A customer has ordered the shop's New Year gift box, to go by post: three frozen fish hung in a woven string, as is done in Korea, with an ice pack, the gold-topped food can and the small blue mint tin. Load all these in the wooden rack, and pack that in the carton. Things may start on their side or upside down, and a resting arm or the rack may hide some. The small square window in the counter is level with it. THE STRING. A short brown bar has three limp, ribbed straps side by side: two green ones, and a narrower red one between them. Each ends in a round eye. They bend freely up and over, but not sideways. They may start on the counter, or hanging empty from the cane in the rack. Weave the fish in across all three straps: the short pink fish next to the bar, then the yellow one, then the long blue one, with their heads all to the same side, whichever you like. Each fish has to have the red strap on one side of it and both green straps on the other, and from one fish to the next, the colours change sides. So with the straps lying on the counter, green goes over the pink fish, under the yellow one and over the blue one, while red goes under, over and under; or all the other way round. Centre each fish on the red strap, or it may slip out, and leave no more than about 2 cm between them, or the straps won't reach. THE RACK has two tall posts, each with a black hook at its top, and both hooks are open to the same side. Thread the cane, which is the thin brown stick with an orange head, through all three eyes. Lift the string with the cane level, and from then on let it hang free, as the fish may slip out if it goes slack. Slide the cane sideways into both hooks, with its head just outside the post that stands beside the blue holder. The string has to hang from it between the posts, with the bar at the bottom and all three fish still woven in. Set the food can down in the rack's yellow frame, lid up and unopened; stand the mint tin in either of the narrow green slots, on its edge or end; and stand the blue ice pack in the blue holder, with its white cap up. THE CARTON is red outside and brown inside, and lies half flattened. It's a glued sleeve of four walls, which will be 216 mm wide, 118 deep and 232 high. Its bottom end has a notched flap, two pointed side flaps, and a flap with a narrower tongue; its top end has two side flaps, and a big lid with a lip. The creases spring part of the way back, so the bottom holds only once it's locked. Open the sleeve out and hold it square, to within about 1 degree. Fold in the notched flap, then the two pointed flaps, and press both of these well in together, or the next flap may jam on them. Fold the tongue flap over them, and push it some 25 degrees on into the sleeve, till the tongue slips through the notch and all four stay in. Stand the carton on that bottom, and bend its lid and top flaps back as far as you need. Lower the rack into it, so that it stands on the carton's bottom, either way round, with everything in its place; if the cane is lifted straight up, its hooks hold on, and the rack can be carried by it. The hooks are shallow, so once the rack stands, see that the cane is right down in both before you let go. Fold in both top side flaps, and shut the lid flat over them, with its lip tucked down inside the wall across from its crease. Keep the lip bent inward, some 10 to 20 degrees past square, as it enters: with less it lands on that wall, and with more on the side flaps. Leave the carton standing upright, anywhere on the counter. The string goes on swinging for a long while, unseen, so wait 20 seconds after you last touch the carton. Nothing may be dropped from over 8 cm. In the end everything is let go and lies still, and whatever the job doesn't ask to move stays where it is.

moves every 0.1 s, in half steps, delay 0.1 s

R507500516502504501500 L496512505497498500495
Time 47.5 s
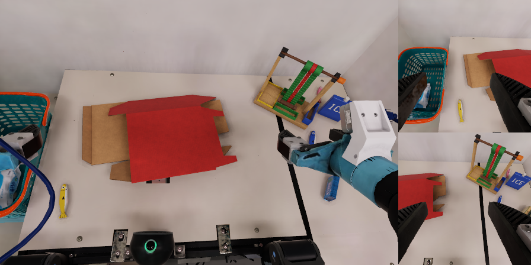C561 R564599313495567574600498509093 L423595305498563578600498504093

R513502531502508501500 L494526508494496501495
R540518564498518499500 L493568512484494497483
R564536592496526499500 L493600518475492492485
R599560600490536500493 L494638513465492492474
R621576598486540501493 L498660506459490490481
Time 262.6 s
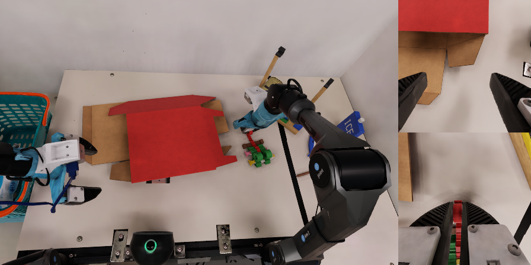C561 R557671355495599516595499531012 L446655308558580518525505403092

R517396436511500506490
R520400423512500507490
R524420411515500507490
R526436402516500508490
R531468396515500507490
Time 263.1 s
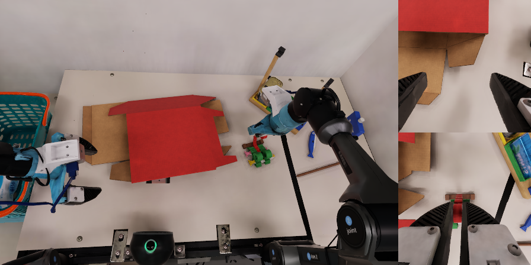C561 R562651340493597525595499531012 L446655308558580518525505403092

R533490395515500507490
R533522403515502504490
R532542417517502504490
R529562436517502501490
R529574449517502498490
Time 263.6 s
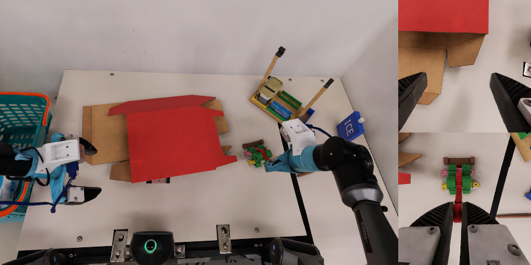C561 R569654318490594532595500530012 L446655308558580518525505403092

R524572465514502499490
R519568477510500498490
R510550485506498499490
R503540484500494500490
R499522492
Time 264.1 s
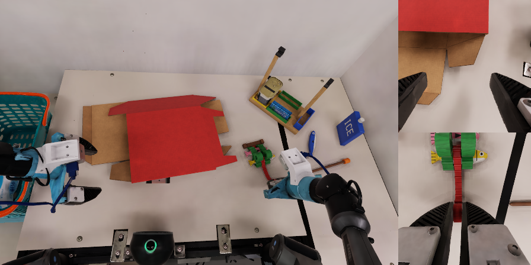C561 R572668309490593536595499531012 L446655308558580518525505403092

R497508497
R497502500
hold
R497502500
R496502499
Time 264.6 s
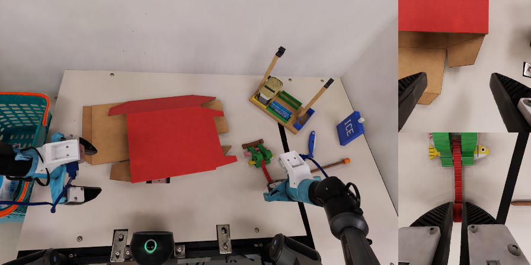C561 R573670308490593536595498533012 L446655308558580518525505403092

R496502499
R497502500
R497502500
R496500502
R496500502
R494500501
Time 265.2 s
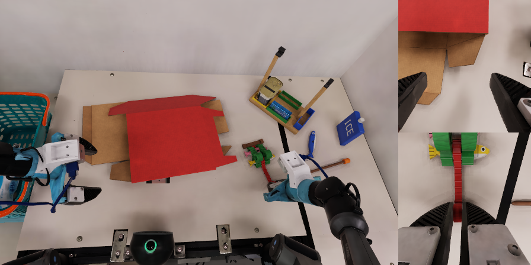C561 R573671308490593536594498533012 L446655308558580518525505403092

R497500500
R497500500500502503515
R494500501500502503515
R494500501500500503511
R497502500
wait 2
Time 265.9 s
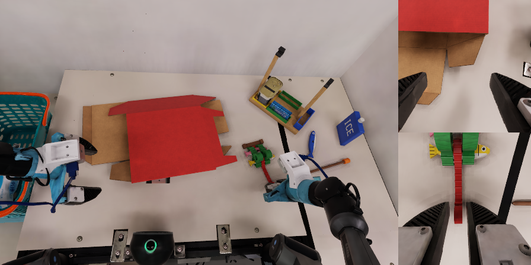C561 R573671308490593536594498533025 L446655308558580518525505403092

hold
R496500502
hold
hold
hold
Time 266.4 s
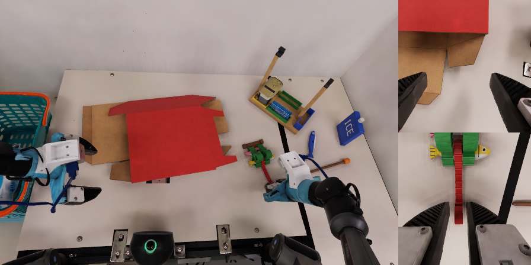C561 R573671308489593536594498533025 L446655308558580518525505403092

R492488488495498503500
R486478476489496504500
R504452493494500501500
R526426516501502493500
R554434545499516492509
R572454560492530494509
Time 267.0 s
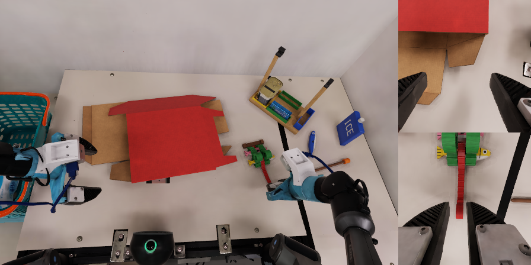C561 R573664308488594532594501533027 L446655308558580518525505403092

R591476575483542496505
R601492581477548499500
R609496588474552500500
R611494589474554500500
R606494588476554498500
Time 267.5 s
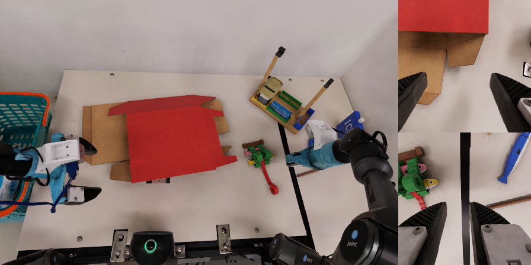C561 R591661325496598521600503504033 L446655308558580518525505403092

R603492585478552498500
R589492574485544496500
R577492567491538495500
R556492549495528496500
R542490540499522494500
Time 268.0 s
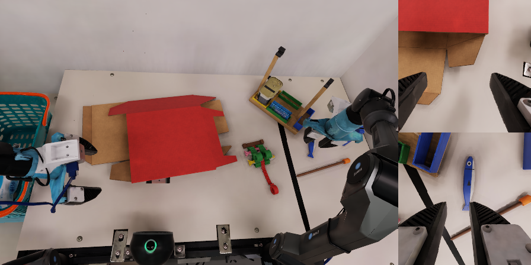C561 R609662342501599510596502472033 L446655308558580518525505403092

R526490519501512496500
R516490508501506496500
R510490500
R510490500
R510490500
R510490500
R510490500
R510490500
R508492499
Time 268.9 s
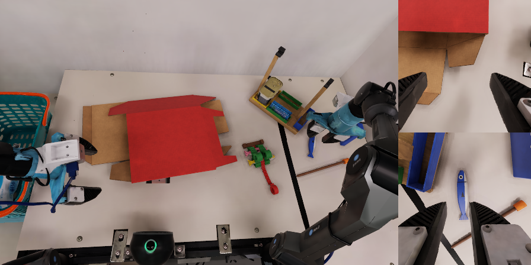C561 R612662346503599510594501466033 L446655308558580518525505403092

R506494499
R504496498
R501496498
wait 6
R506512508504500498500
R511526515507498495500
R510548513505498497500
R506568508
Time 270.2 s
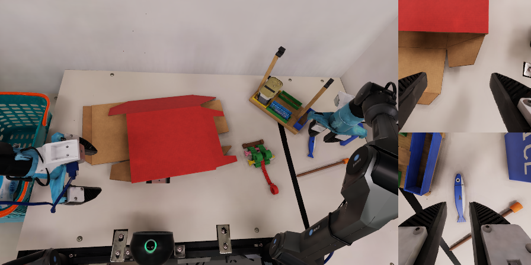C561 R614662347505599512594499465033 L446655308558580518525505403092

R501568496496498502500
R496558489493496505500
R496536492495496503500
R497522497
R497514500
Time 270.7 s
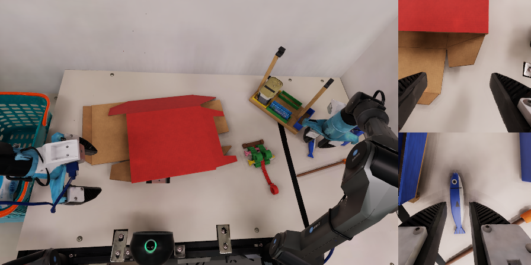C561 R614672346504599509594499466033 L446655308558580518525505403092

R497512500
R497510500
R497510500
R496512499
R496512499
R497510500
R497510500
R497510500
R497510500
R497510500
R497510500
R497510500
R497508500
R497506500
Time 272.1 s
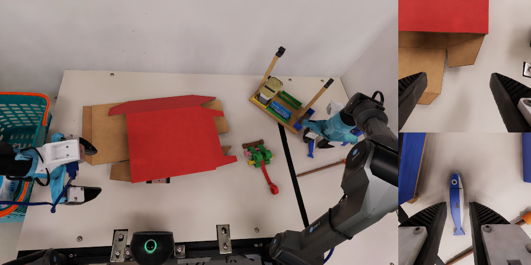C561 R614672346504599509594499466033 L446655308558580518525505403092

R497504500
R497504500
R497504500
R497504500
R497504500
R497504500
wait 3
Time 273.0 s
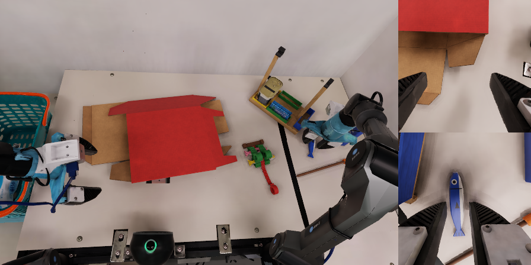C561 R614673346504599509594499467033 L446655308558580518525505403092

R497500500500500500467
R497500500500500500467
R499498502500500500480
R500500500500500500480
R500498500500500500480
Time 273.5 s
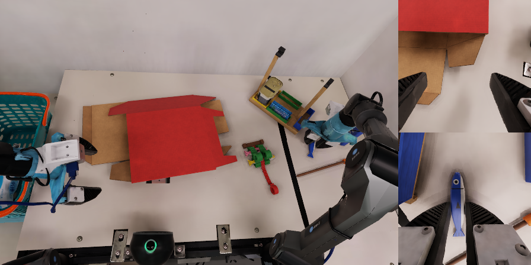C561 R614673346504599509594499467021 L446655308558580518525505403092

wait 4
R494486492496500502490
R491472485495500503490
R488446490499502502490
R488422498504504498490
R473424501518520497490
R456438497530538499490
R422460469532556506490
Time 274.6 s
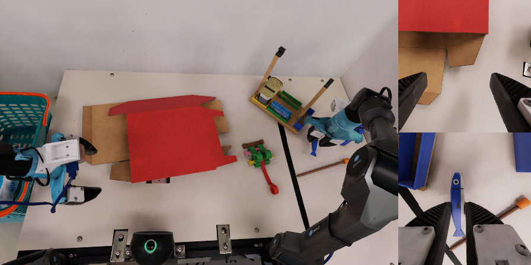C561 R611664344504599511592500462021 L446655308558580518525505403092

R397474449531566513490
R378480428530572520490
R370482419530576527490
R377482419525572529490
R388484425523568529490
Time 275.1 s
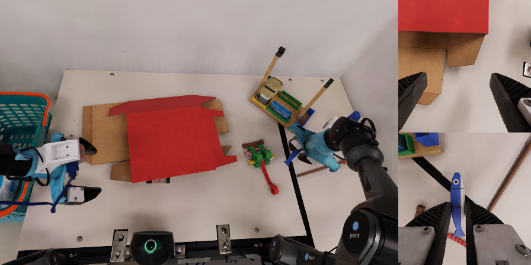C561 R588660329504596527566518427021 L446655308558580518525505403092

R409486440520556527490
R426488452516546524490
R453490469512532517490
R471492481508522512490
R488494493506512505490
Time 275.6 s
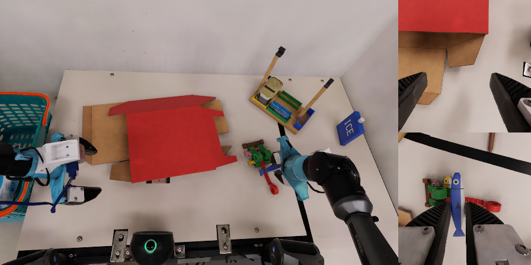C561 R571658316498594535533534412021 L446655308558580518525505403092

R497494497504506501490
R502494501
R503494503
R503496503
R503496503
R503496503
R502494504
R502494504
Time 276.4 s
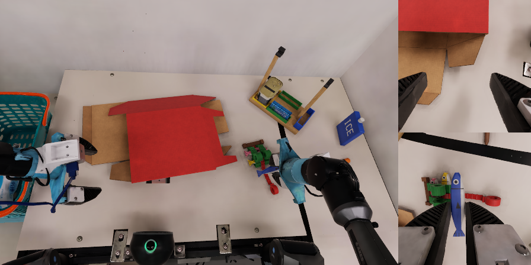C561 R570658315498593536529535411021 L446655308558580518525505403092

R503494503
R503496503
R502496501
R500496503
R501502514508502499490
R502510525513502497490
R501528527511502499490
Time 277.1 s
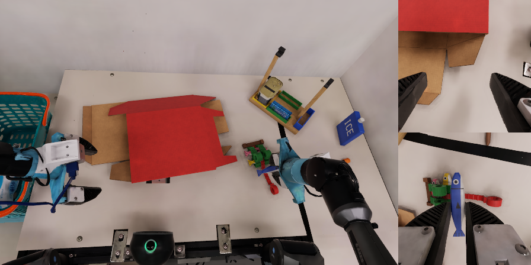C561 R570659316498592538529537412021 L446655308558580518525505403092

R498544524506502499490
R497550513
R495548506497502500490
R497538500494502501490
R498532496492500501490
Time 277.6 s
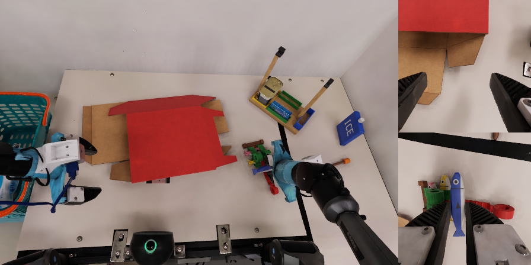C561 R569666319499591541528540413021 L446655308558580518525505403092

R499520494
R500510497
R498504499
hold
hold
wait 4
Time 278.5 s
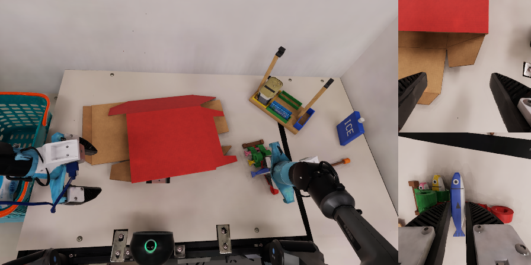C561 R569670318499593538528536411021 L446655308558580518525505403092

R499502502500500500514
R500500500500500500510
R502500501500500500507
hold
hold
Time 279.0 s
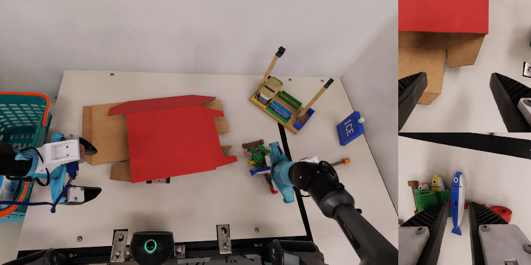C561 R569670318499593537529536411030 L446655308558580518525505403092

hold
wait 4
R498490480493500499500
R498480459484500500500
R499448457487502500500
R500420466494502501500
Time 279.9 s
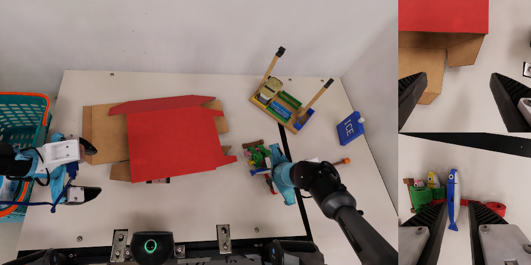C561 R569670316498594534528533410030 L446655308558580518525505403092

R496418492501482496509
R494430511504462493509
R491450526501424483517
R492462535498398475512
R492480538494380469513
